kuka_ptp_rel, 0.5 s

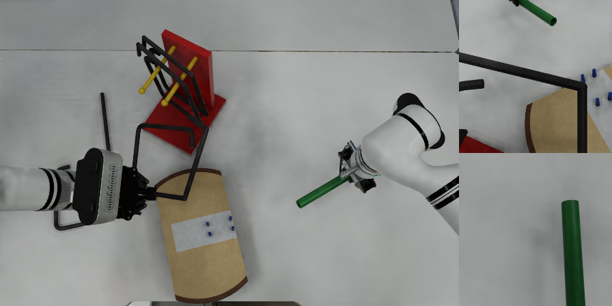R joints 43 97 -113 -69 -139 -84 275, 402 -251 71, 16 -9 -98, -86 -50 -10, 18. L joints -27 -78 120 91 95 55 -107, 344 136 142, 19 -53 -83, -95 10 -29, 8. Camera 156 -1 864, 34 -1 -94, 0 -100 1

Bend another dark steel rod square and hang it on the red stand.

R: PTP_REL {A1 -0.59, A2 0.00, A3 3.40, A4 6.76, A5 -3.11, A6 -3.98, A7 7.33}
R: GRIP(0.0)
L: PTP_REL {A1 12.05, A2 -2.26, A3 -4.27, A4 3.94, A5 -1.66, A6 -8.53, A7 -6.10}
L: GRIP(0.0)
